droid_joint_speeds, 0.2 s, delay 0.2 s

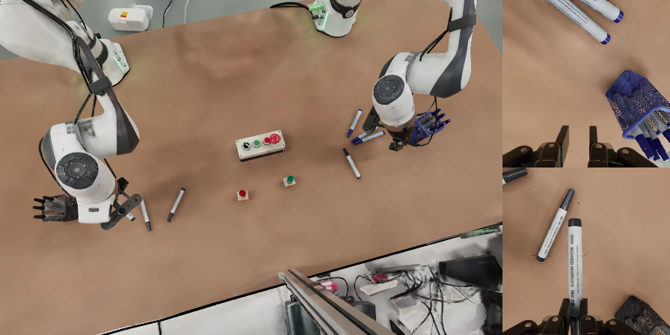R joints 41 26 -36 -108 -3 124 -25, 603 -491 150, -4 -31 -95, 58 -78 23, 13. L joints -23 25 10 -112 46 130 91, 636 508 130, 18 56 -81, -73 63 28, 24. Camera 827 -93 951, -26 7 -96, 24 97 0

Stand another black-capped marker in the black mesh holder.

[-0.07, 0.10, -0.02, 0.24, -0.12, -0.29, -0.27, 1.00, 0.11, 0.07, -0.14, 0.14, -0.25, -0.01, 0.43, 0.72]
